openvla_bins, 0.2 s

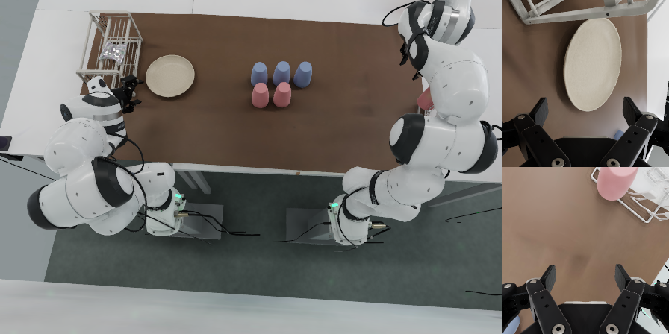R 600 -365 1090, 6 41 91, 37 84 -40, 77. L -456 -315 1190, 38 -43 82, 33 -77 -55, 87. Camera 1168, 0 -30 -95

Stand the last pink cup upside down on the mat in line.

149 128 128 125 126 131 226 128 128 128 128 128 128 255
